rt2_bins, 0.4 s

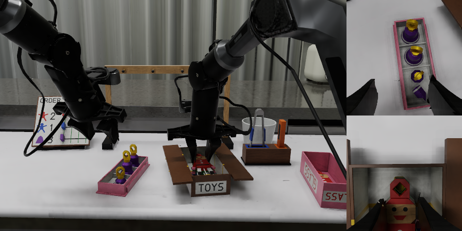R 445 -98 36, 29 5 -95, 18 -98 0, 30. L 360 109 115, 50 -18 -85, -34 -94 0, 50. Camera -271 -71 323, 97 5 -25, 5 -100 0

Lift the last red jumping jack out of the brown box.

0 127 128 172 132 120 130 205 128 128 128 128 128 128 127
